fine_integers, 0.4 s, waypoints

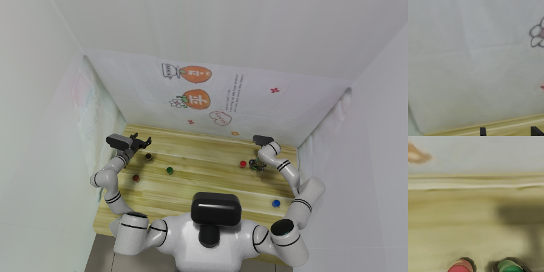R 389 -242 35, 14 -1 -99, -9 -100 0, 35. L 425 337 238, 80 -19 -57, -25 -97 -2, 64. Camera -45 16 1280, 43 2 -90, 6 -100 0
38934,-24163,3529,31270,-1395,2229,3453,42498,33659,23772,26816,-3507,14038,6420

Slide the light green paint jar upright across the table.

33642,-17766,3368,31282,-1345,2163,2789,42498,33659,23772,26816,-3507,14038,6420
